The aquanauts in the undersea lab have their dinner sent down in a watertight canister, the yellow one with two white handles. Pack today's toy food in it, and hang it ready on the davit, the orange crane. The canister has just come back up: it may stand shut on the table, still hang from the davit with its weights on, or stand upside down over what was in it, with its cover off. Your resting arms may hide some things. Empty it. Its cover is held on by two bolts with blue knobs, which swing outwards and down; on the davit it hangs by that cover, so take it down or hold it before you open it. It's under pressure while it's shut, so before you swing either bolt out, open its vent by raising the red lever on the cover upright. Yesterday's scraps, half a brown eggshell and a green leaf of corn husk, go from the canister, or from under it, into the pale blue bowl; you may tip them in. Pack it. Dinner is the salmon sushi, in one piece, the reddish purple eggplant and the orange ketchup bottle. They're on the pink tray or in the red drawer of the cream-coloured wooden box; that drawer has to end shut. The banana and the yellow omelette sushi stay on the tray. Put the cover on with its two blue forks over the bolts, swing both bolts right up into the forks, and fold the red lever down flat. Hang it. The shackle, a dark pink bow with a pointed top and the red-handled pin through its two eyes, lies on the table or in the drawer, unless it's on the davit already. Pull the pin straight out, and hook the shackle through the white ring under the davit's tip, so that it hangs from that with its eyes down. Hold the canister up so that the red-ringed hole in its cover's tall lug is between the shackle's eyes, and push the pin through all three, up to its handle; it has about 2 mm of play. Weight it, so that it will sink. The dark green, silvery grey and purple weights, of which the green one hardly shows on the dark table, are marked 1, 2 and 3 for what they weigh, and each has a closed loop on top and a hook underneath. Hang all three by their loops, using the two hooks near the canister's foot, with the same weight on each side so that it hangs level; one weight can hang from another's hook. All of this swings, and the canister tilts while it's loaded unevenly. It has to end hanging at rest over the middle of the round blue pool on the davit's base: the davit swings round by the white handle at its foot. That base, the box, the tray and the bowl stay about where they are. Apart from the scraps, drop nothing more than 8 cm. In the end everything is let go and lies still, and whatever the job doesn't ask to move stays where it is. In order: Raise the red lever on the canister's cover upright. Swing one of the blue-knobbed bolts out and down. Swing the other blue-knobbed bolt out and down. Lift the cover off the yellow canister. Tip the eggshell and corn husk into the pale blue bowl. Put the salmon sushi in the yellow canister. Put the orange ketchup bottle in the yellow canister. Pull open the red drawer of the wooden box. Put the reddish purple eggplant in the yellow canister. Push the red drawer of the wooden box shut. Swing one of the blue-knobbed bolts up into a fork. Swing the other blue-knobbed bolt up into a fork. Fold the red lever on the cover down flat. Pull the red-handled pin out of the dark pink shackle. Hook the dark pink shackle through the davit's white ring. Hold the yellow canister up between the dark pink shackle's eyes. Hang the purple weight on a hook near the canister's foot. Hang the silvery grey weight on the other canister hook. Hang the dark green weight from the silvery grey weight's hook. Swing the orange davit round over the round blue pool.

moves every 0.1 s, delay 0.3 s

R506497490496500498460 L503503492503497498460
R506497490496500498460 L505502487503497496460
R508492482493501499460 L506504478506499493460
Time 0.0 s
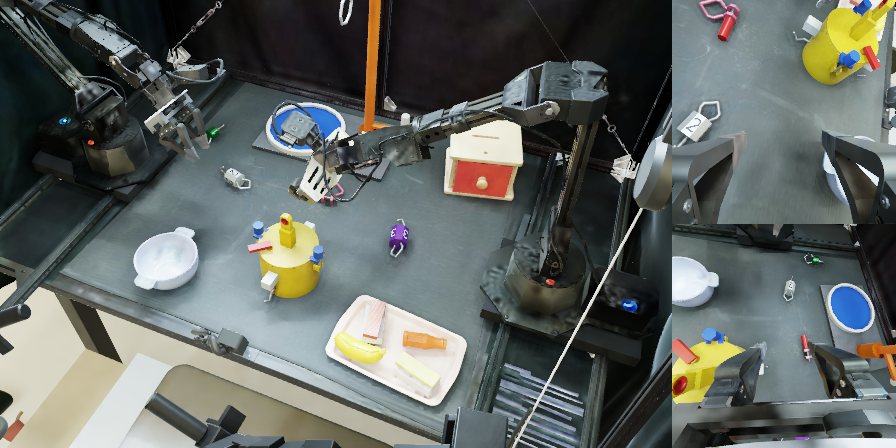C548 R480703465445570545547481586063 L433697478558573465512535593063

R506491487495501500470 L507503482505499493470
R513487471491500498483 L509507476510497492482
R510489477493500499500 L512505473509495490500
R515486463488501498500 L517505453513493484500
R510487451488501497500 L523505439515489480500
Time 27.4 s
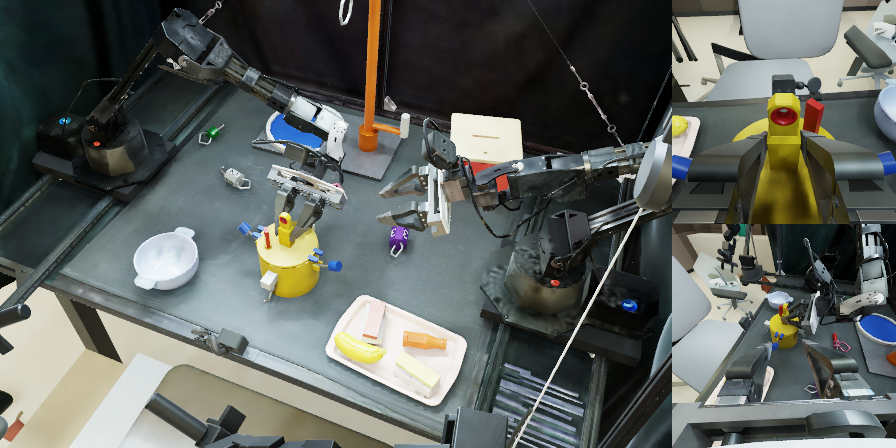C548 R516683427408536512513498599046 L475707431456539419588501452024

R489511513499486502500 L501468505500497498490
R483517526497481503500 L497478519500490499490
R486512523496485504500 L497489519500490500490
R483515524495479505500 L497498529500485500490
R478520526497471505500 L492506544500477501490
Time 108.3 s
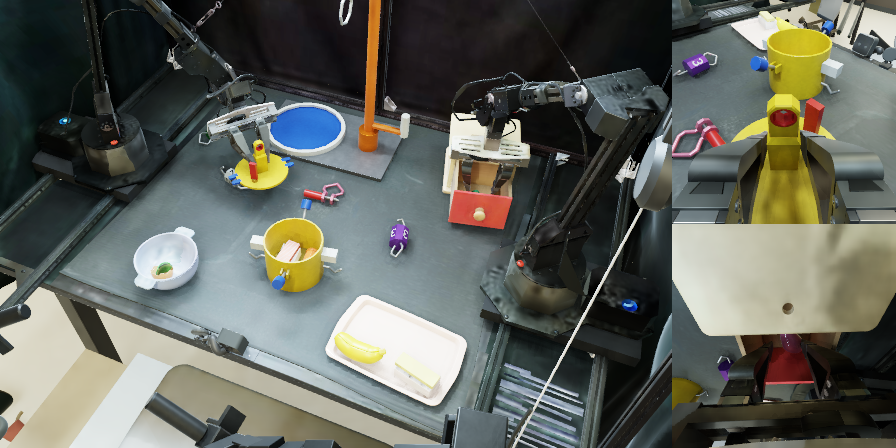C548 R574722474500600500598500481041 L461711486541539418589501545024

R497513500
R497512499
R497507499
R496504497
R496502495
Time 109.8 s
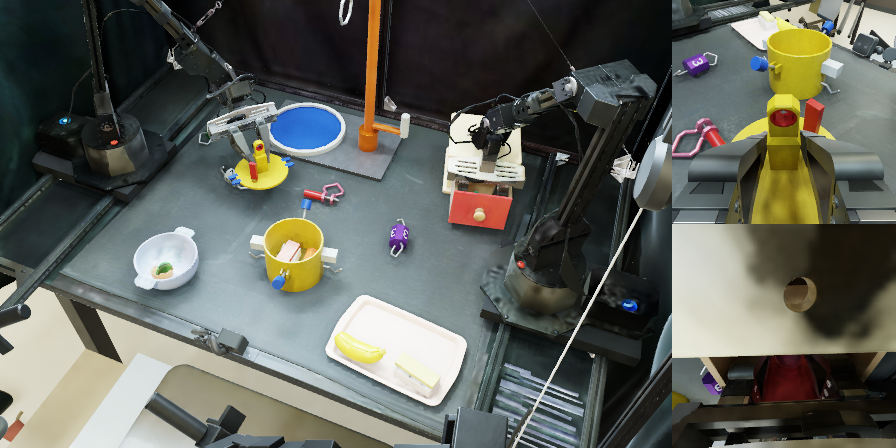C548 R573732470500600499598500482041 L461711486541539418589501545024

R497497501
R497497501
R497497501
R498497501
R497497501
R497497501
R498497501
R498498501501500501494
R498498501501500501494
R497497501501500501489
R498497501501500501489
R497498501501500501489
R497497502502500501494
R497497501501500501494
R498497501501500501494
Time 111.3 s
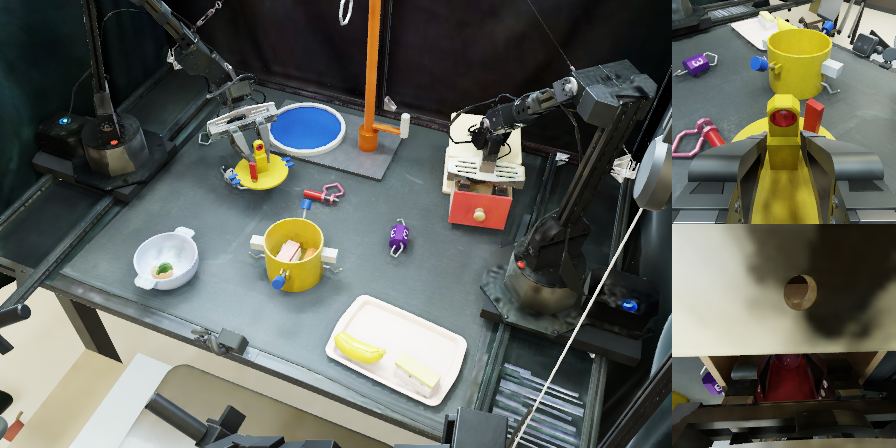C548 R573732470500600499598500482036 L461711486541539418589501545024

R497497502501500501504
R498498501
R497498502
R498498501
R498497501
R498497501
R498498501
R497497502
R498498501
R498498501
R497497502
R498498501
R498497501
R497497502
R498498501
R498486501
R498474502
R498463503
R497459505
R497457505503501502500
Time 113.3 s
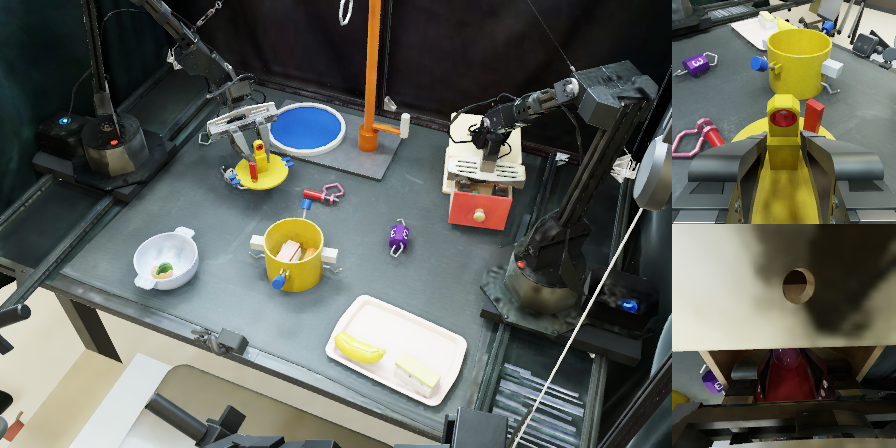C548 R573731470500600499598500482036 L461711486541539418589501545024

R498457505503501502500
R496458504502499502500
R493460503502497502500
R475470498502483502500
R458479492501468502500
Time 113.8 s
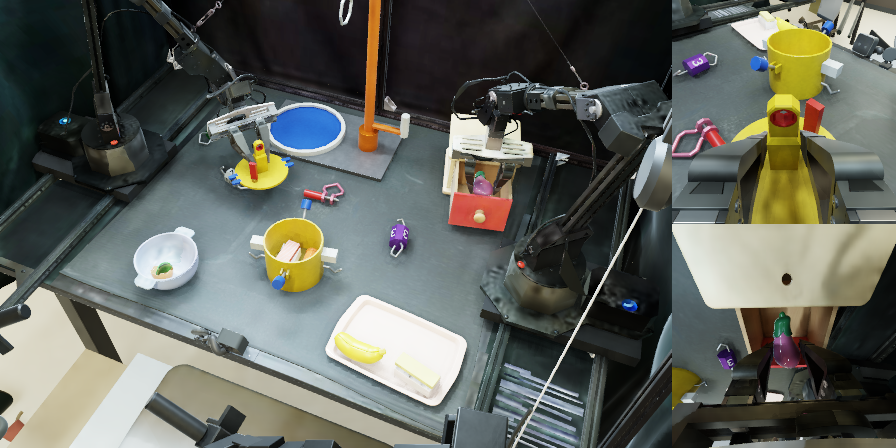C548 R573715469501600499598499483036 L461711486541539418589501545024

R438485484501452502500
R428487480500445502500
R422489477500442502500
R422489476499441502500
R421488476499441503500
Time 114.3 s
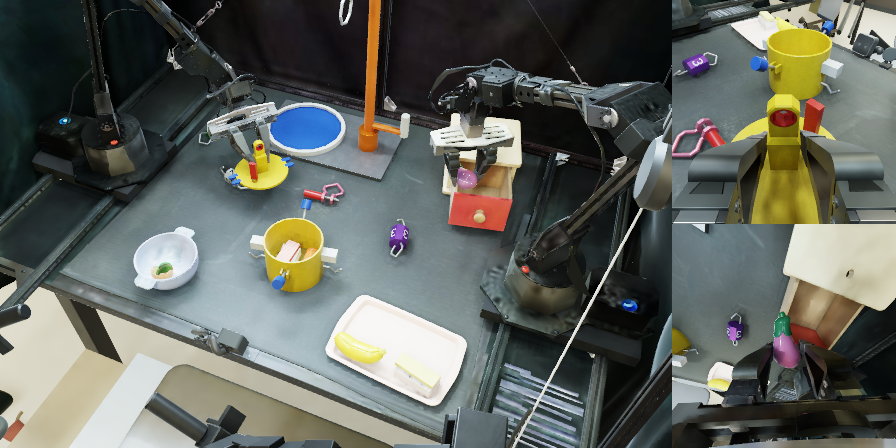C548 R562707466501600498599499515036 L461711486541539418589501545024

R421488476498441503500
R421487475498442503500
R420486474498442503500
R421486474498442503500
R421486474498441503500
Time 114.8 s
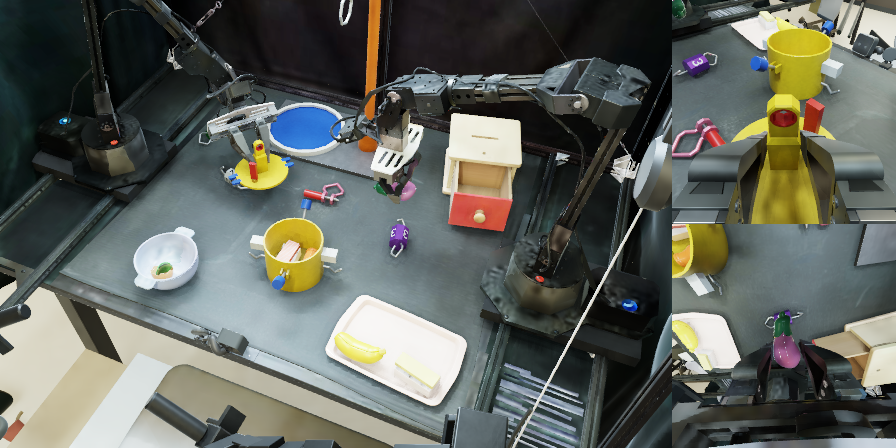C548 R526705454505600496538502593036 L461711486541539418589501545024

R423485474498443503500
R424484474498445504500
R441490479498458504500
R457495485499470503500
R475501493499484503500
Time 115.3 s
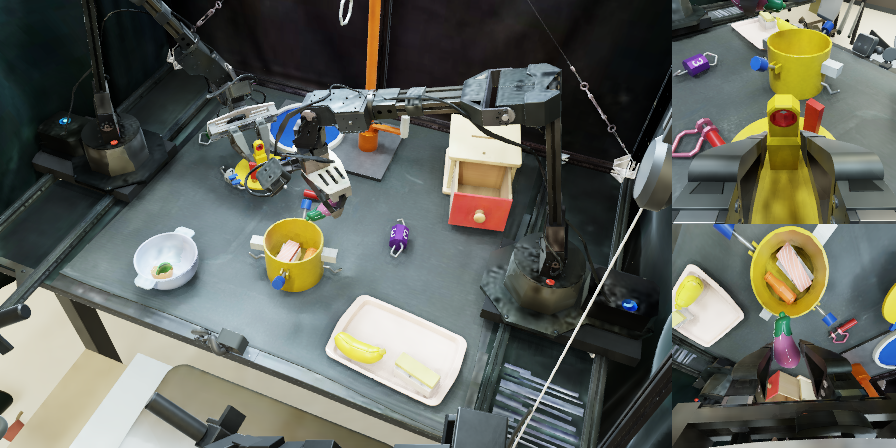C548 R496703444509600497457507590036 L461711486541539418589501545024

R485505497499493504500
R491499498499497504500
R494493498499498504500
R497490498499499503500
R497489498499499503500
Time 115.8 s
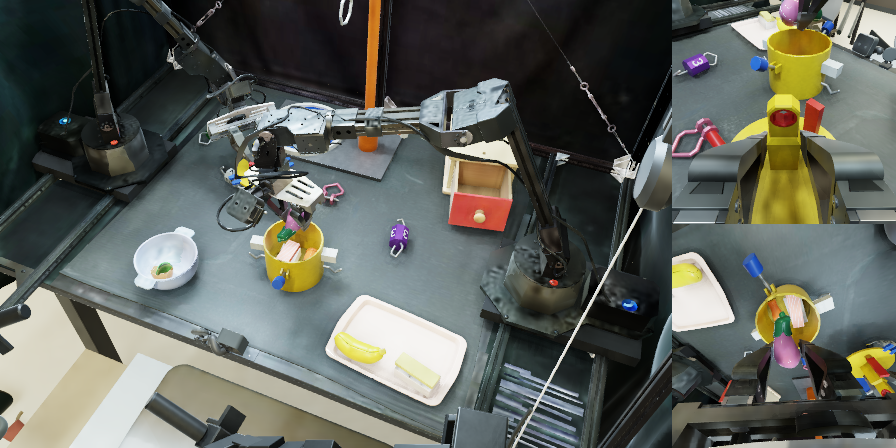C548 R479708438510599498423509563036 L461711486541539418589501545024

R497489497499499503500
R497489498499499504500
R497489498499499504500
R497489498499499503500
R497488498499499503500
R497488497499499503500
R497488498499500504500
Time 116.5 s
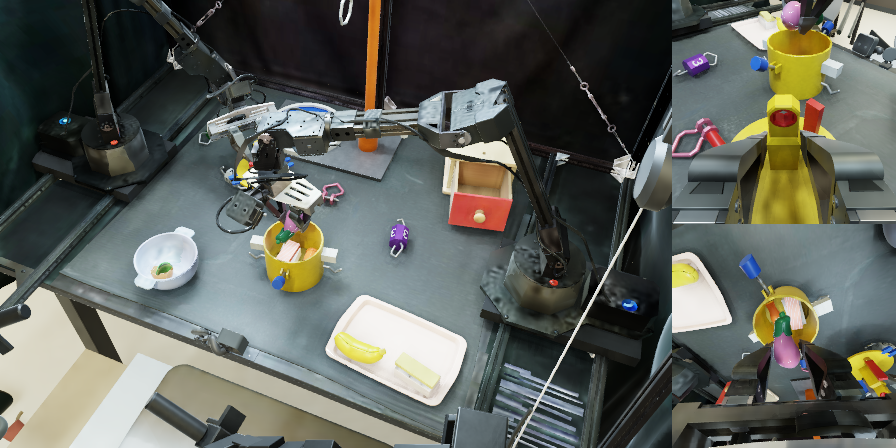C548 R479709438510600498423509563036 L461711486541539418589501545024

R497488497499499504500
R497488498499500503500
R497488497499499503500
R497487498499500503500
R497487498499500504500
R496487497499499504500
R497493498498498504500
R498499498496497505500
R499503499495496505500
R500505501494497505500
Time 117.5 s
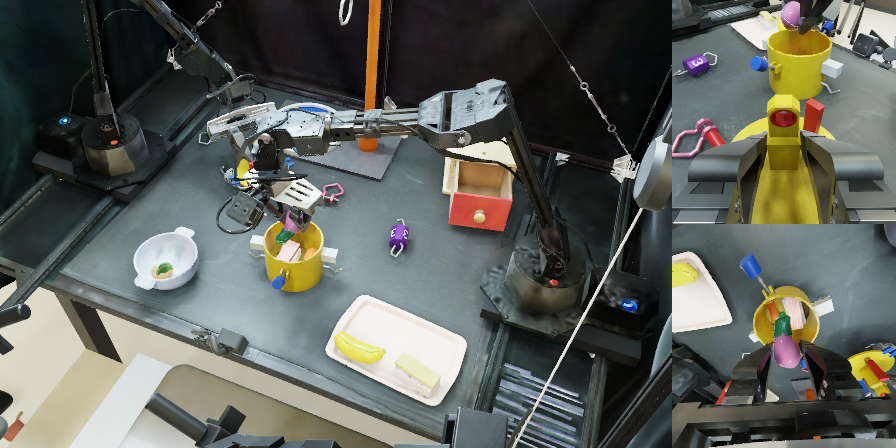C548 R479709438510599498422509563036 L461711486541539418589501545024

R499506502496499504500
R499507502498500504500
R499509500498500503500
R498509499498500503500
R498509499499500503500
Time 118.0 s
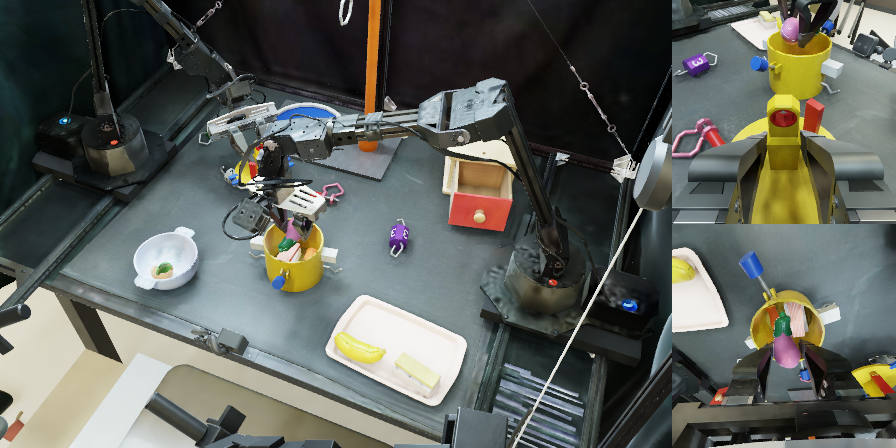C548 R479714438508600494419510558036 L461711486541539418589501545024

R498508500499500503500
R498502500499500503500
R498496500
R497491500499500503500
R497490500
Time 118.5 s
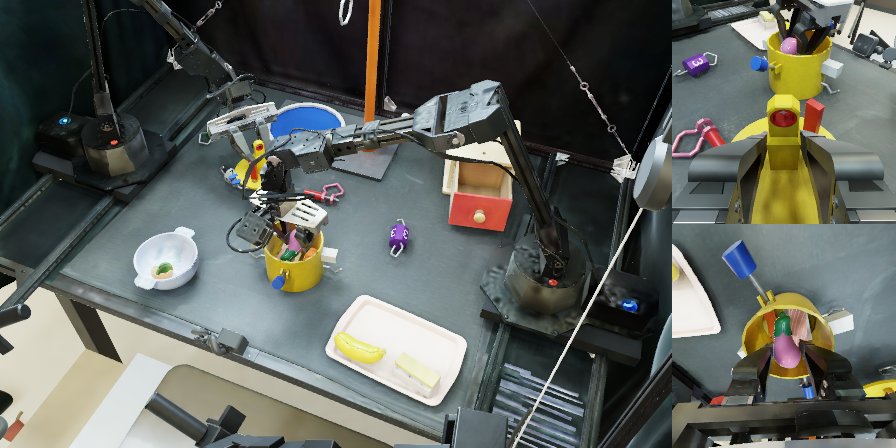C548 R480723437507600493419510558036 L461711486541539418589501545024

R497490500
R497490500
R497490500
R497490500
R497490500
R497490500
R497490501
R497491501
R498493502
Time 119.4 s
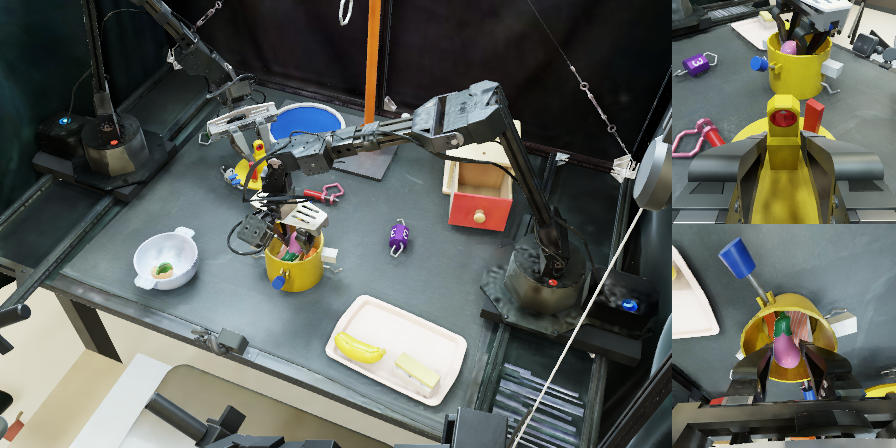C548 R480724437507600493419510558036 L461711486541539418589501545024

R498493501
R498493501
R498492501
R498492501
R498495501
R498495500
R498495500
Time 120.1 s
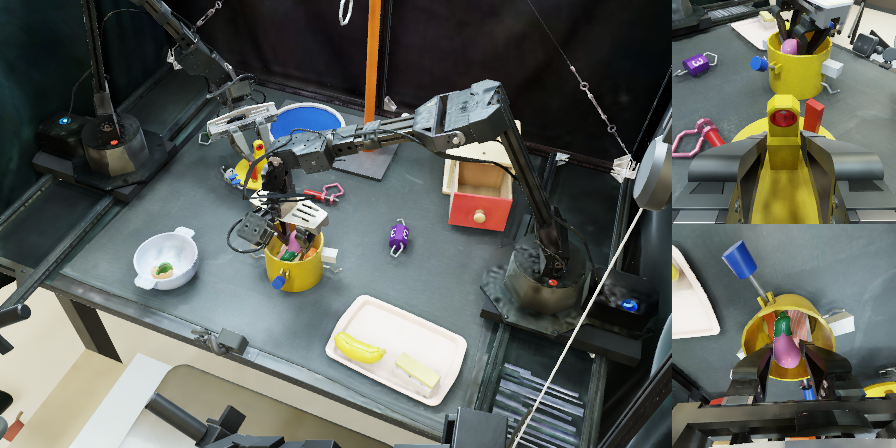C548 R480723437506600493419509558036 L461711486541539418589501545024

R498495500
R498495500
R498495500
R498495500
R499496500
R498495500
R499497500
R499498500
R499498500
R499497500
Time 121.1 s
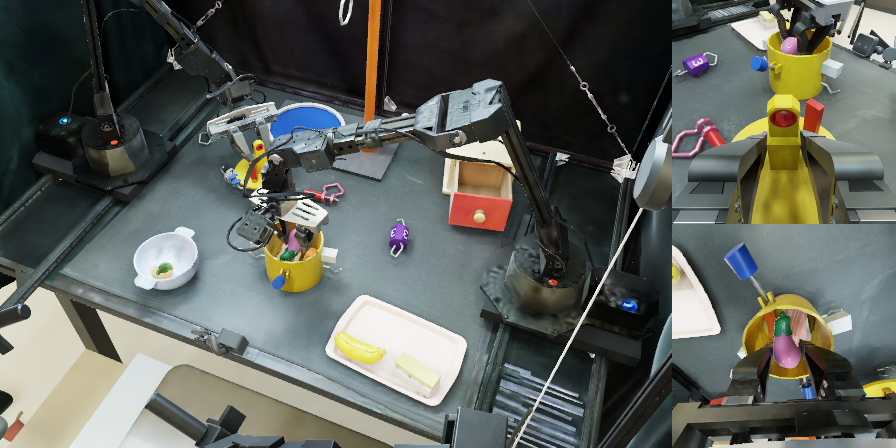C548 R480722437505600493419509558036 L461711486541539418589501545024

R499498500
R499498500
R499498500
R499498500
hold
hold
hold
R499500500500500500514
R499500500500500500509
R500500500500500500505
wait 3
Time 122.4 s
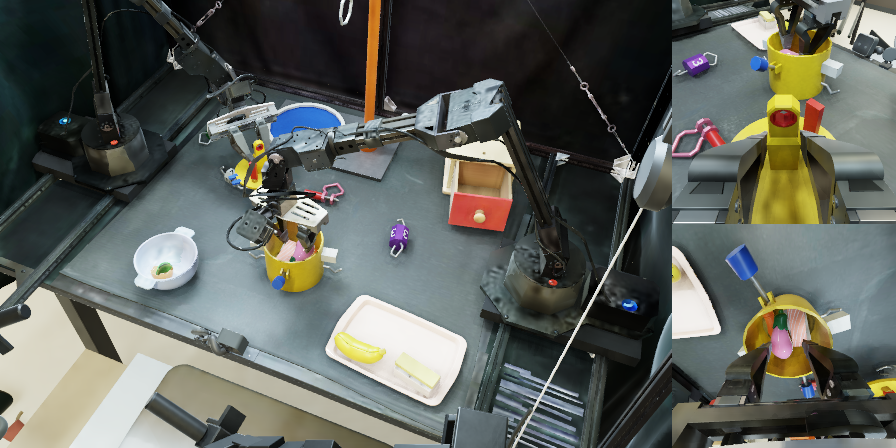C548 R480721437505600493419509558046 L461711486541539418589501545024

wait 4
R499488501
R498475502
R502467504500503501500
R506464505501507501500
R521476508503521503500
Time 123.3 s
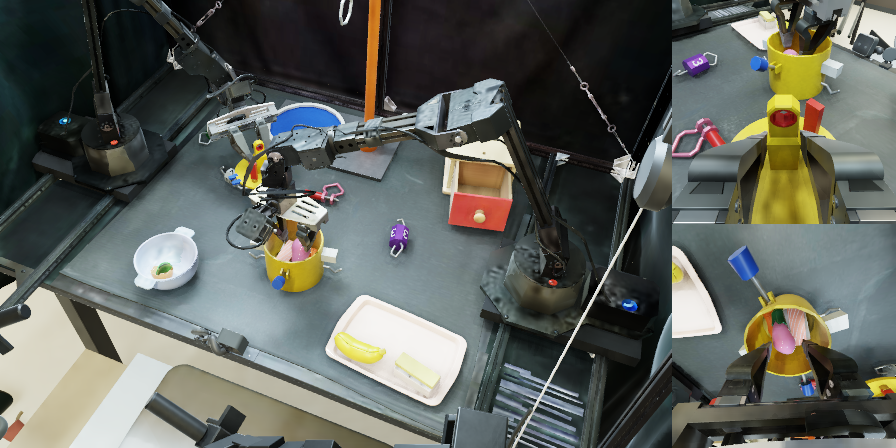C548 R479719437505600492419509558045 L461711486541539418589501545024

R536488509504533505500
R551501510505543507500
R560508512506549508500
R563511512506551508500
R564513511506551507500
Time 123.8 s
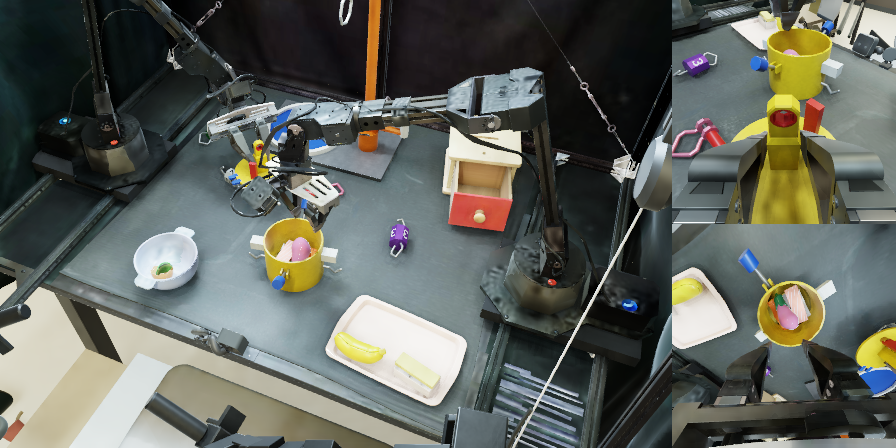C548 R487707440497600496439502579045 L461711486541539418589501545024

R564514511506550507500
R565515511506550507500
R565515511506550507500
R566516511506550506500
R566516512506550505500
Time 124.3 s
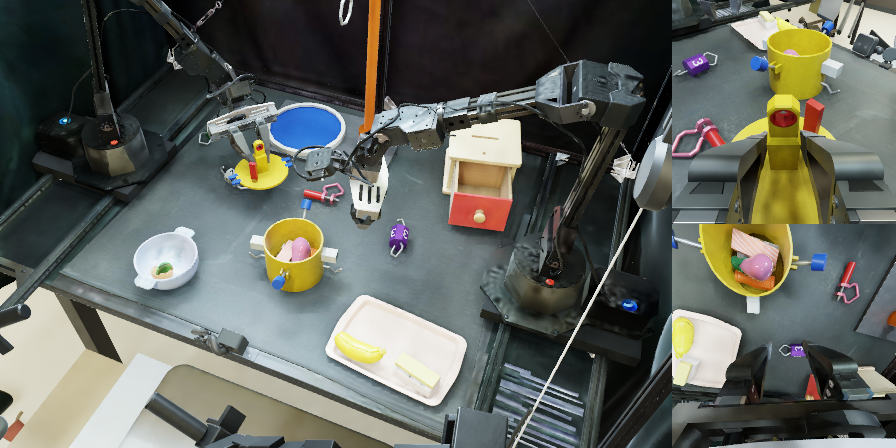C548 R510708444485598511509491599045 L461711486541539418589501545024

R566516512506550505500
R567515512506550504500
R568515512505550504500
R568515511505549503500
R566515511505548503500
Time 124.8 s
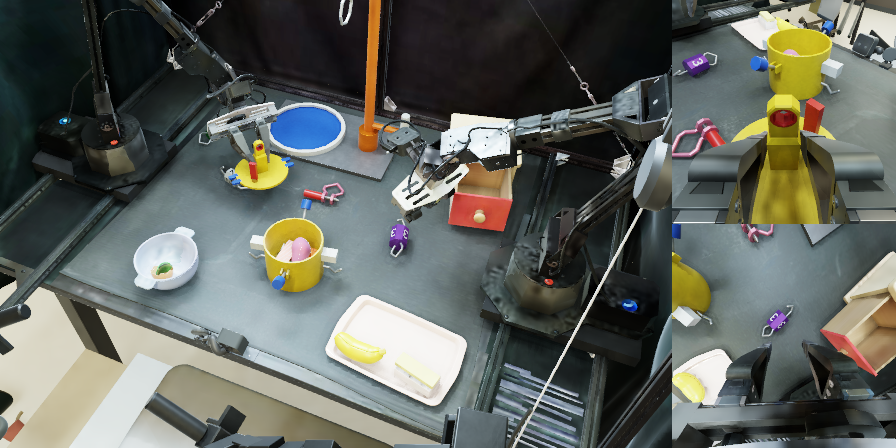C548 R540710449488594533585493552045 L461711486541539418589501545024

R553522509503536500500
R540528508502525498500
R524535508501512496500
R515540507500504495500
R512533514498500494500
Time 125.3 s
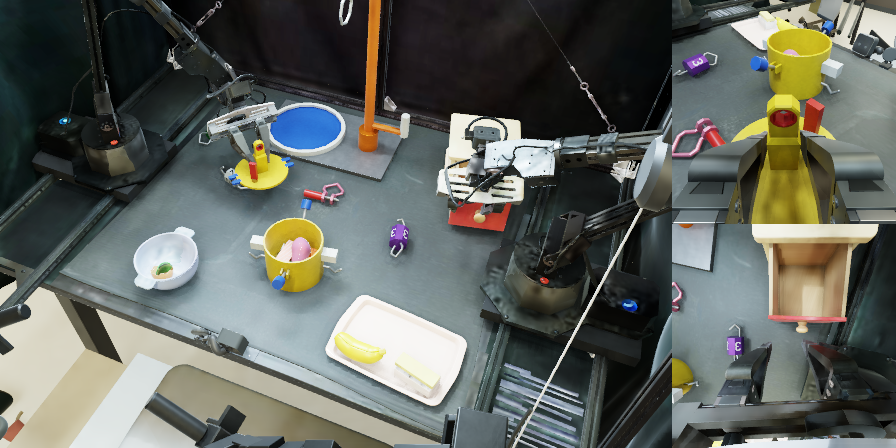C548 R564714454503591542599505484045 L461711486541539418589501545024

R513523521498499494500
R515515528498500495500
R514511530498499495500
R512508532498500496500
R511506533498500496500
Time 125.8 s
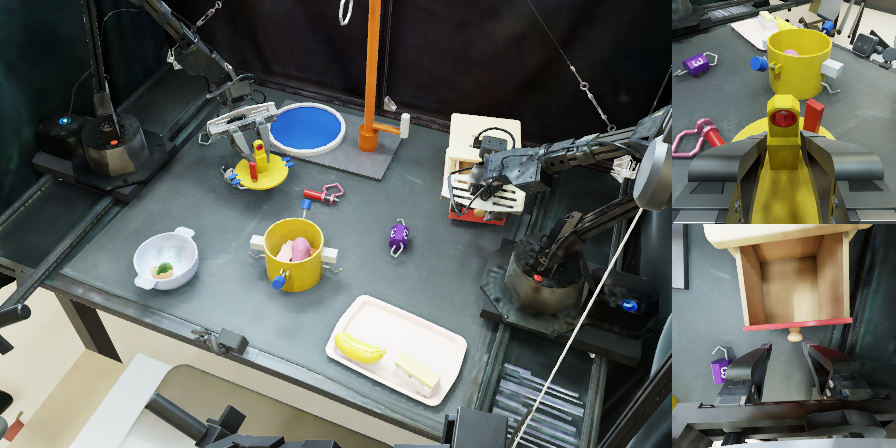C548 R568723461506590543597505476045 L461711486541539418589501545024

R510506533498500497500
R510507532498499497500
R508508526498500498500
R506508519497500498500
R505508513497500498500
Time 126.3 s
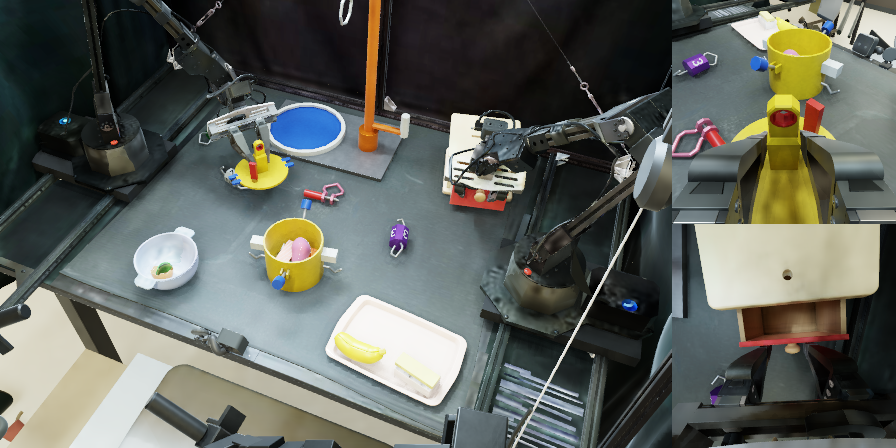C548 R572724476508590543597503476045 L461711486541539418589501545024

R505508511497500498500
R504508507498499498500
R503508502497499498500
R503508499497499498500
R503508498497500498500
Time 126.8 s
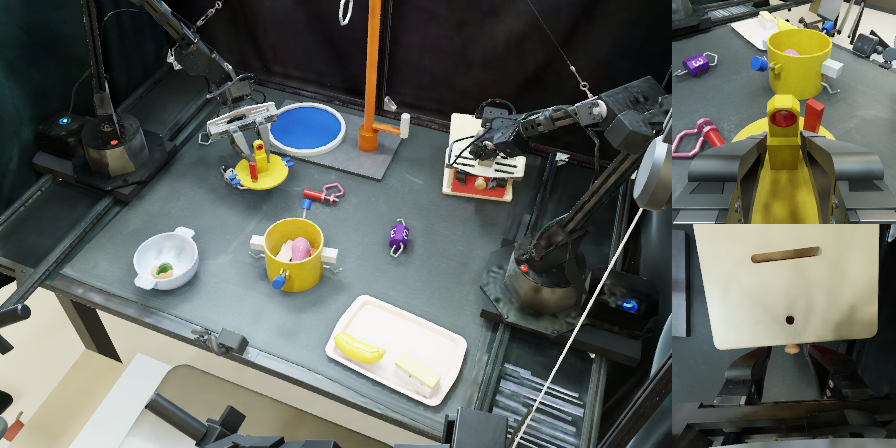C548 R574724483508590543597503476045 L461711486541539418589501545024

R503509498497500498500
R503509498497499498500
R502508499498499498500
R502508498498500498500
R503508498497500498500
R503509497497499497500
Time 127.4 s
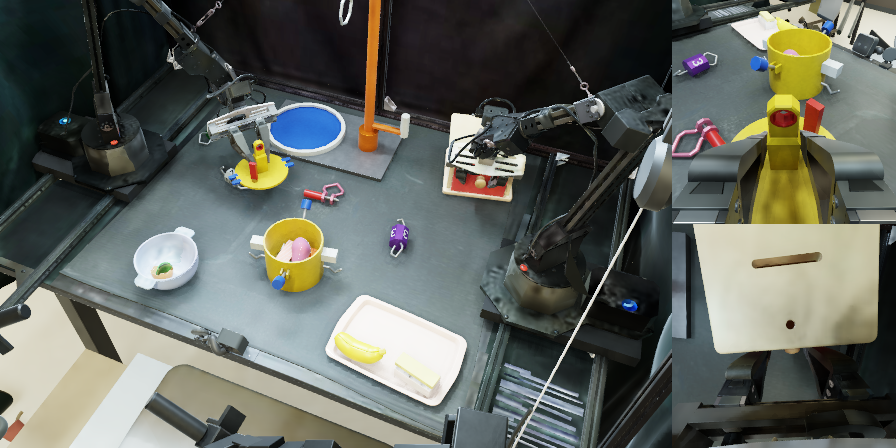C548 R574724484508590543597503476045 L461711486541539418589501545024

R502509498497499498500
R502509497497499498500
R502509497497500498500
R502508497497499498500
R503508498497499498500
R500499489498499498500 L503488492500497500490
R498490481498499498500 L505476484500494500490
R489478475500491500500 L508471472505494500490
R483473470502483501500 L510474464510496502490
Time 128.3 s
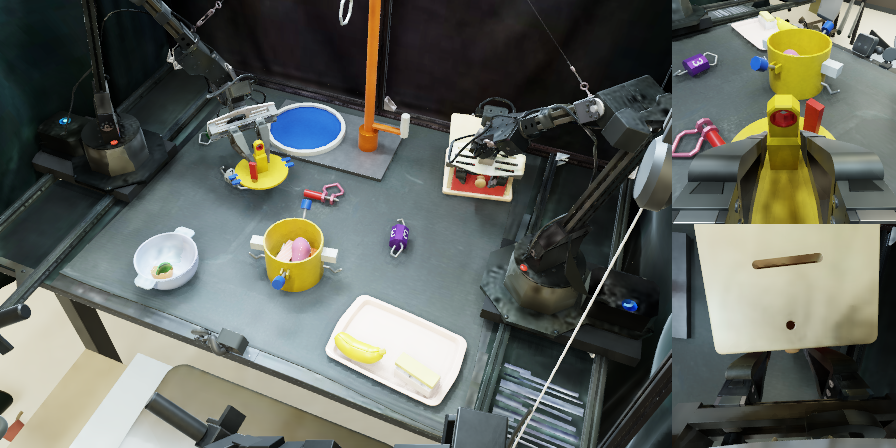C548 R574724484508590544597504476045 L461711486542539418589501546024

R473471470505474505500 L517481452517490506490
R466473470508468507500 L524483444522483507490
R461486471509464509500 L529482436517474502490
R458498472510463509500 L532478433509467495490
R458504473510464510500 L531478440501464490490
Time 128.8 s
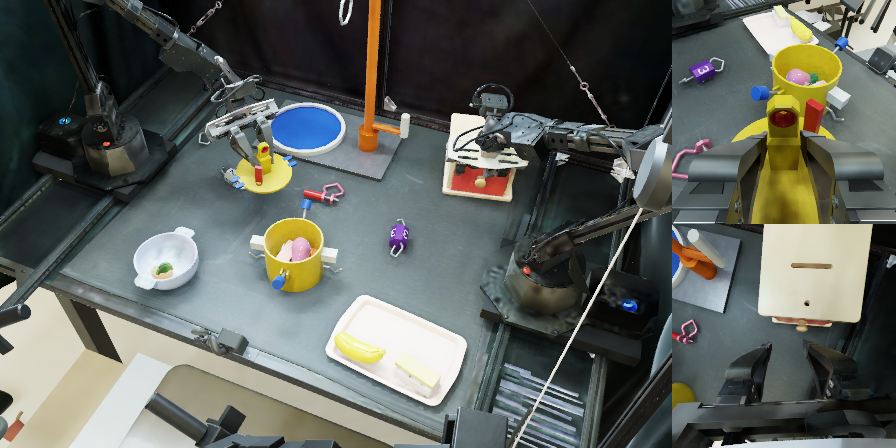C548 R566708476491585552599511499045 L466703472548553430581502558024

R473508481505477506500 L522483462498475490490
R476509483503481506500 L524482464495476486490
R482510487501485504500 L521484478497484488490
R480510485502483505500 L517484472494484487490
R483510488501487505500 L511487481495490491490
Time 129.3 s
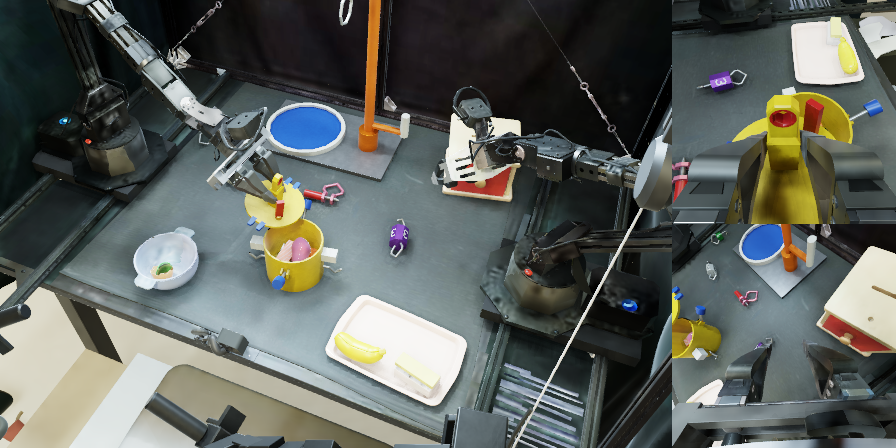C548 R550702466453571552584518551045 L475697447573556461548498588024

R480511485501484505500 L515485479494487488490
R482511487500486504500 L511487484496491490490
R475511482501479506500 L508494488497494492490
R467510477504472508500 L506502491498497494490
R461509473505467510500 L506506494499498494490
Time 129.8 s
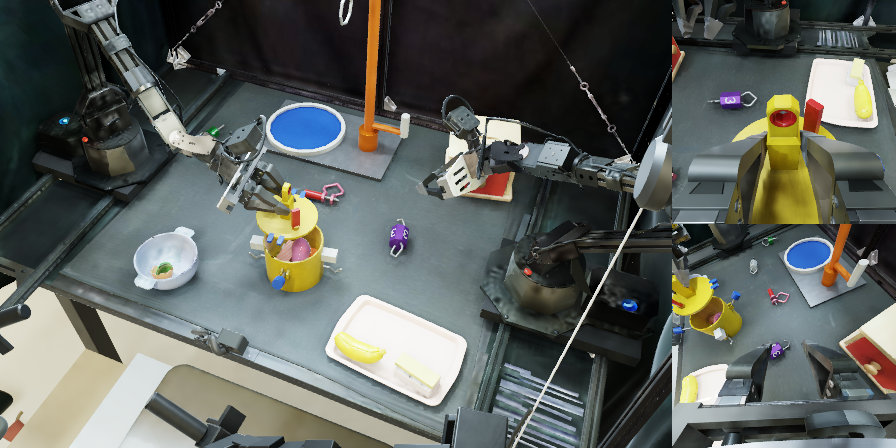C548 R541701461435562544565516574045 L479696439585545474529501596024

R459507472504466512500 L505507495500499495490
R460506473504466511500 L503501495501501495490
R460503474505466511500 L503496496501501496490
R467503479504472508500 L502493497500501496490
R474504481502477506500 L502492497500501497490
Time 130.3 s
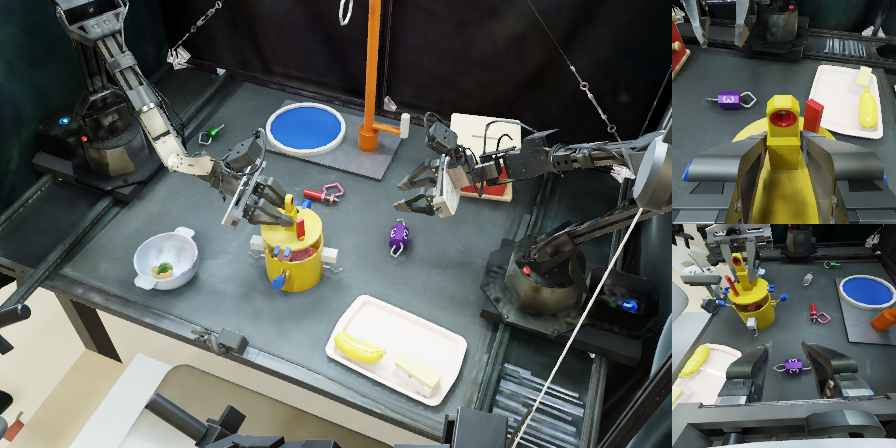C548 R525701450412546513517505598045 L481700436589540478522503597024

R486506487500487503500 L502493498501501497490
R494507491497494500500 L502493498501501497490
R498508494496497498500 L502493498500500497490
R499508495496498498500 L501493499501500497490
R500509496496499498500 L501493499501500497490
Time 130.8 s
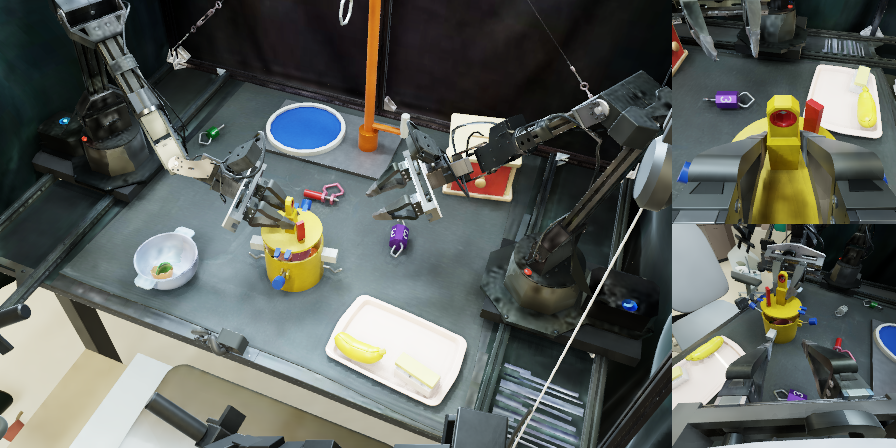C548 R514699444408536487484496599045 L481701436589540478523503597024

R500509495496499498500 L502493498501501497490
R500509495496499498500 L502492497501501497490
R500509495496499498500 L502492497501501497490
R500509495496499498500 L502493498501501497490
R500509495496499498500 L502493497501501497490
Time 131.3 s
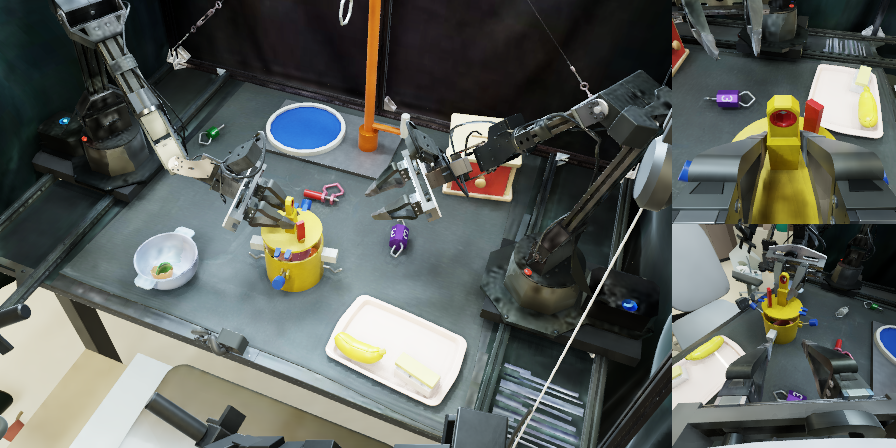C548 R513699444408536486483495598045 L481701436589540478522503597024

R500509495496499498500 L502492497500501496490
R500507497497499499500 L502493497500501497490
R500504498 L502492497501501497490
R500502498 L502493498501501497490
L502493498501501497490
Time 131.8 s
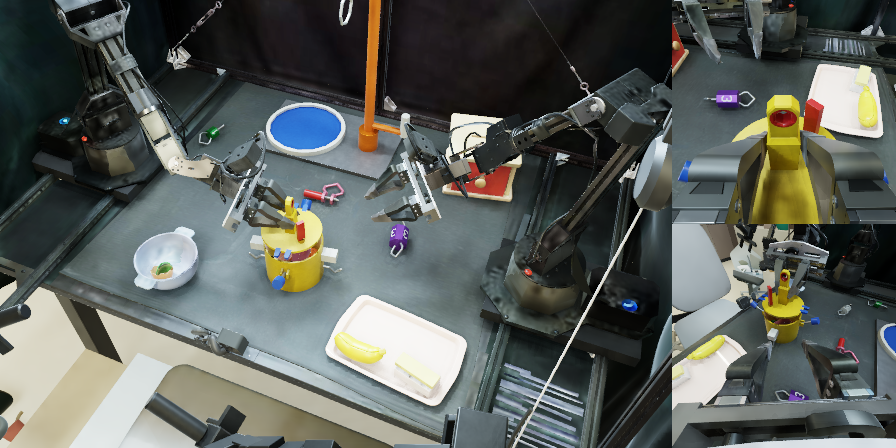C548 R513700443408537485482497598045 L481701436589540478523503597024

R501502499 L502492498500501497490
R501502498 L502492498500501497490
R501502498 L502492498500500497490
R501502499 L502492498500500497490
R501501498 L502493499501500497490
R501502499 L502492498501501496490
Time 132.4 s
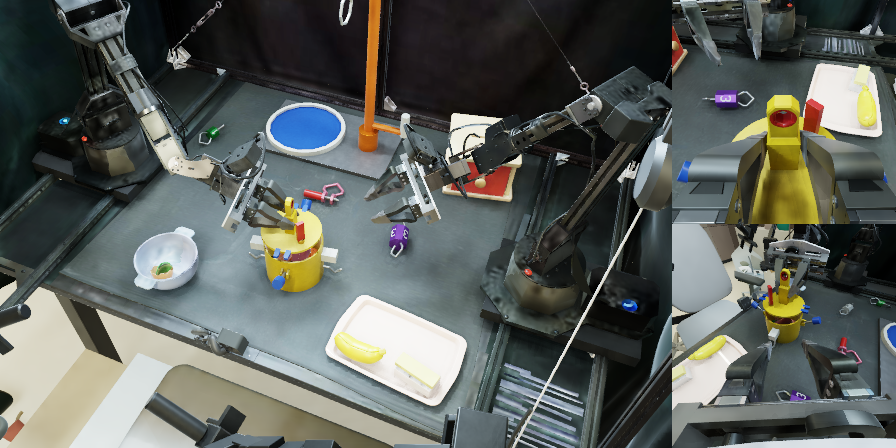C548 R513701443408536484482498598045 L481701436589540478523503597024

R501502499 L502492499501501496490
R501502499 L502492498500501496490
R501502499 L502493498500500497490
R501502499 L502493499501500497490
R501502499 L502490499501500497490
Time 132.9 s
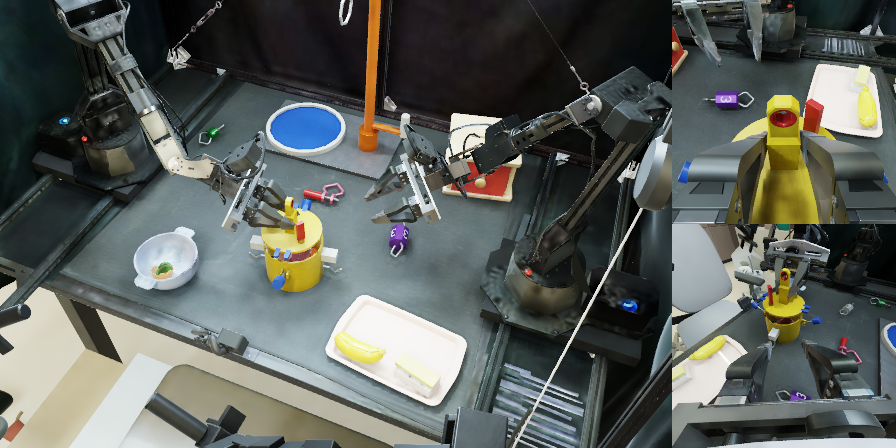C548 R513701443408536484482498598045 L481701436589540478523503597024

L503488497501501497490
L503488497500501497490
L503487497500501496490
L504486497500500496490
L503486496500501496490
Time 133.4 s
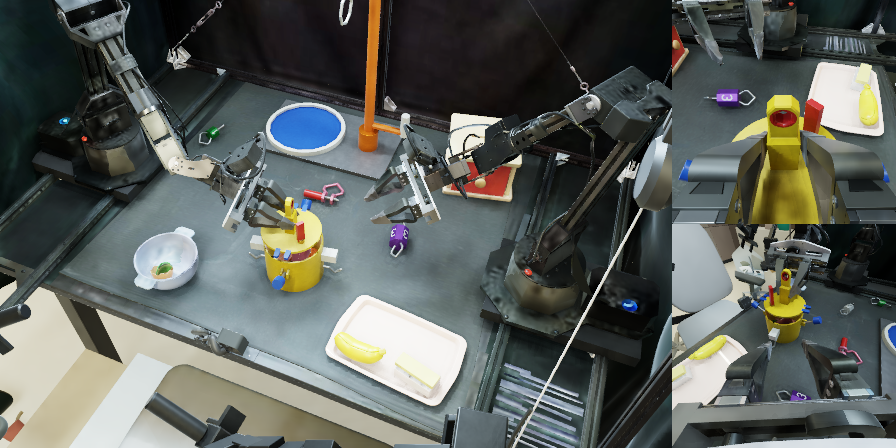C548 R513701443408536483482498598045 L481701436589541478523502597024

L504486497499500496490
L504485496499500495490
L504485496499501495490
L504486496499501495490
L504486496499501496490
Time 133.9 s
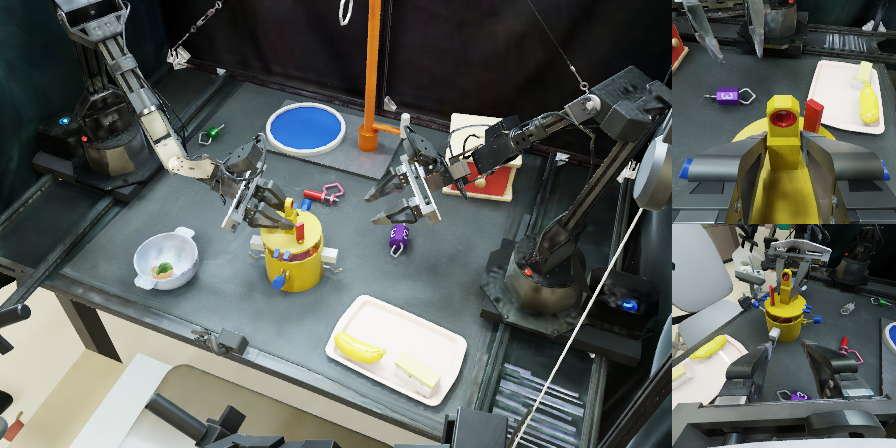C548 R513701443408536483482499598045 L481702436589541479523502597024

L503487497500500496490
L503487496500500496490
L504486497499500496490
L503487496499501496490
L504486495499501496490
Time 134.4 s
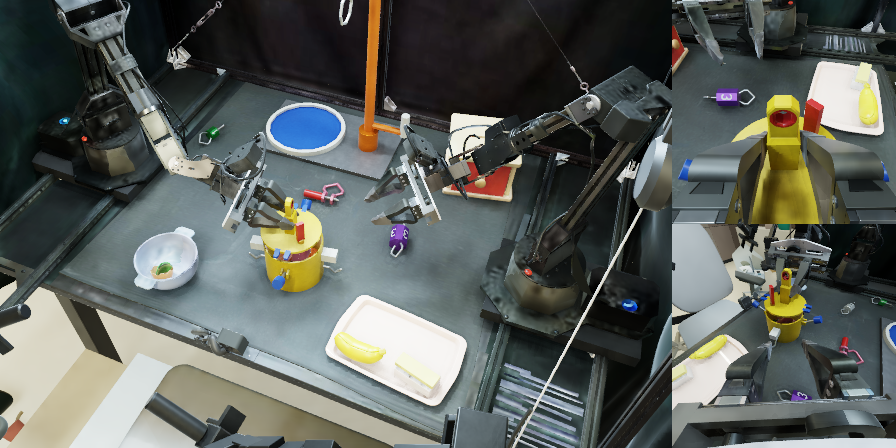C548 R513701442408536483482499598045 L481701436589541479523502597024

L503486496500501496490
L503487496500501496490
L504486496499501496490
L505482495499501496490
L506479494499501495490
L505479494499500495490
L505480495499500495490
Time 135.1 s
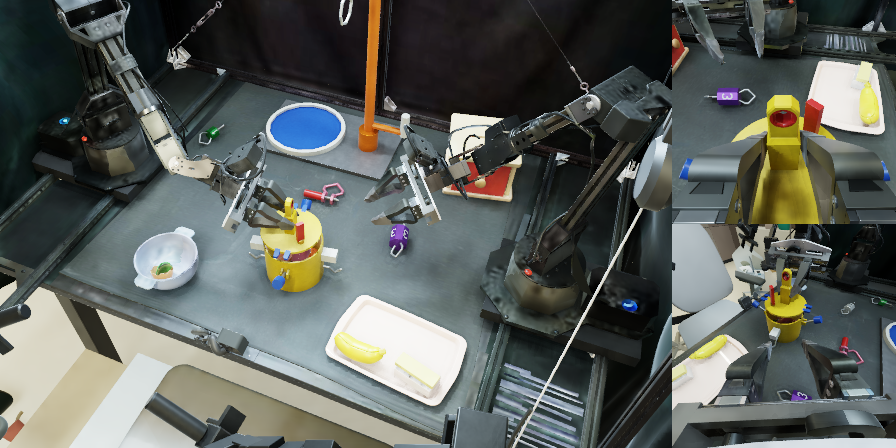C548 R513701442408536483482499598045 L481702436589541478523502597024

L504481496499500495490
L504482495499501495490
L504482495499501495490
L504482495499501495490
L503482496499501495490
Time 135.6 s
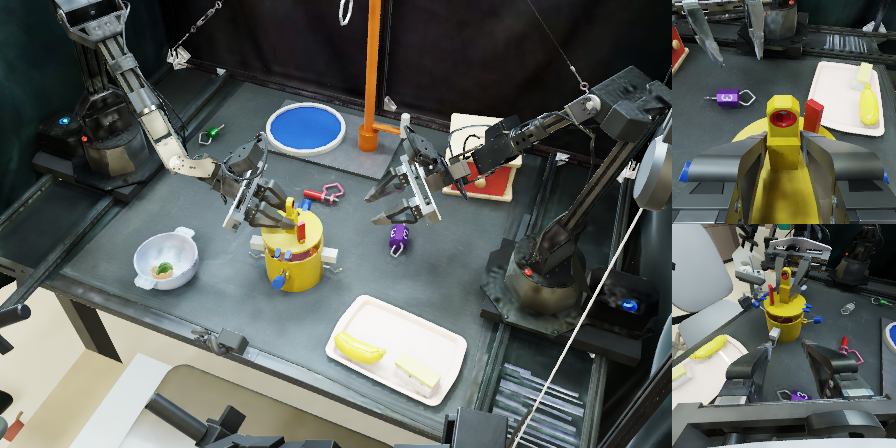C548 R513701442408536483482499598045 L481701436589541479522502597024

L504482495499501495490
L503482496499501495490
L503483496499501495490
L504482496499501495490
L504483497499501496490
L503483496499501496490
L504483496499500495490
L504483496499500495490
L504483496499500495490
L503484496499501496490
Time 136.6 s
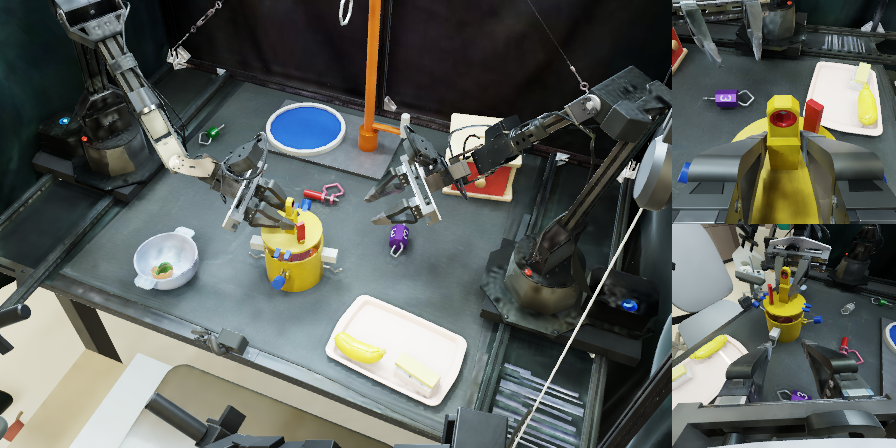C548 R513701442408536483482499598045 L481701435588541478523502597024

L504484496499501496490
L503487496500501496490
L504489496500500496490
L504493496501500497490
L504495497
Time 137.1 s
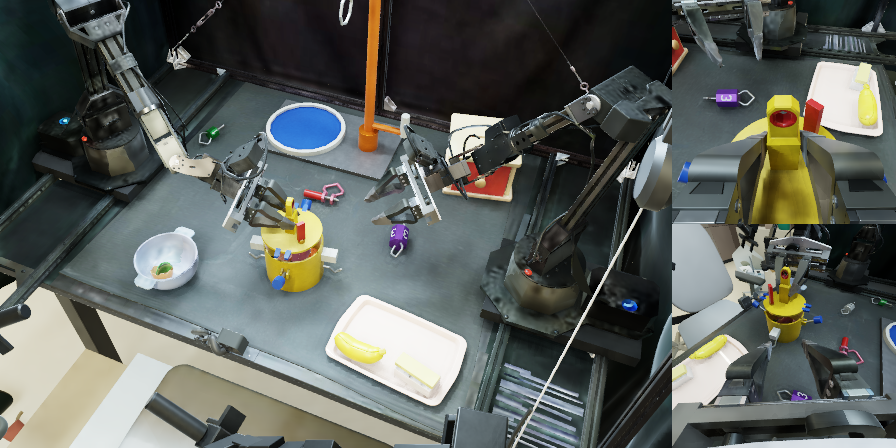C548 R513701442408536483482499598045 L481701436588541479523502597024

L503494495
L503495496501501498490
L503496495502501498490
L503495495
L504493496
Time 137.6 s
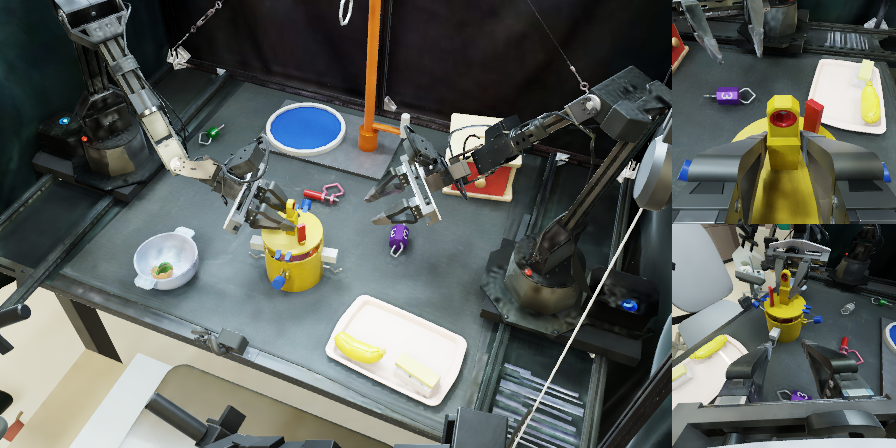C548 R513701442408536483482499598045 L481702436588542479522501597024

L504491496500500497490
L504490496500500496490
L504489496500501496490
L504489495500501496490
L503489495500501496490
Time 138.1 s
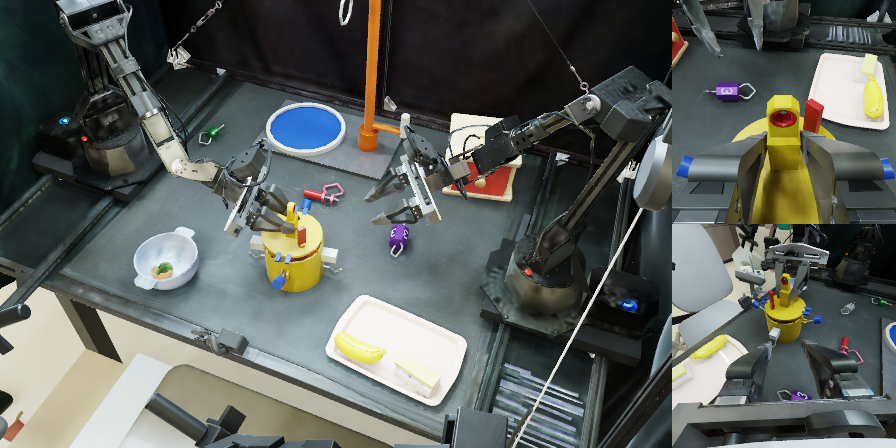C548 R513701442408536483482499598045 L481704436588544480522500598024

L503490496500501497490
L503489495500501497490
L503489496500501496490
L504489496500501496490
L504488496500501496490
L504489496500500496490
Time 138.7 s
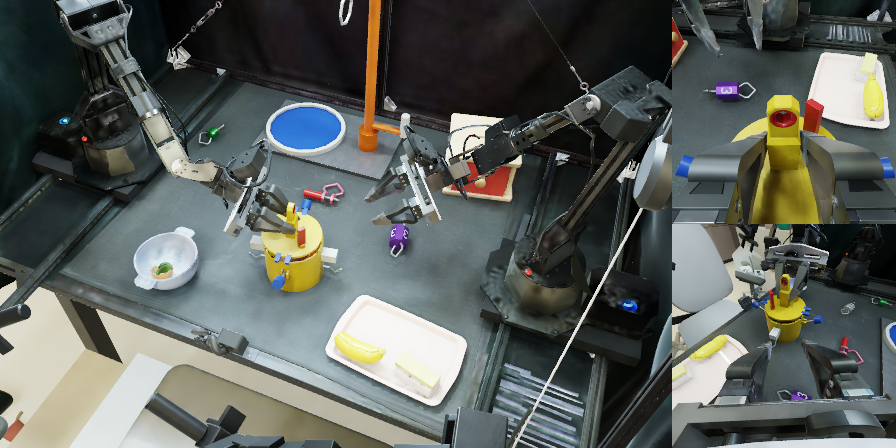C548 R513701442408536483482499598045 L481704436587544480522500598024

L504490496500500496490
L503489496499500496490
L503489495500501496490
L503490495500501497490
L504489496500500496490
